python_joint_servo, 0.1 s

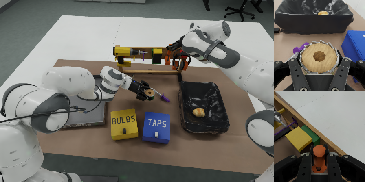R joints -5 23 25 -87 27 147 -51, 773 -119 311, 50 56 -66, 75 -66 1, 21. L joints -16 25 -12 -109 -76 121 123, 533 -32 110, -14 -89 -43, -99 12 7, 66. Camera 17 7 866, 58 7 -81, 10 -100 -1
right.servo_j([-0.096, 0.408, 0.439, -1.513, 0.475, 2.574, -0.893])
right.gripper.move(0.021)
left.servo_j([-0.285, 0.430, -0.216, -1.905, -1.327, 2.116, 2.141])
left.gripper.move(0.066)

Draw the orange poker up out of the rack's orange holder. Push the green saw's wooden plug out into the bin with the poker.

right.servo_j([-0.100, 0.332, 0.427, -1.487, 0.457, 2.471, -0.838])
right.gripper.move(0.000)
left.servo_j([-0.331, 0.400, -0.252, -1.881, -1.440, 2.143, 1.729])
left.gripper.move(0.025)
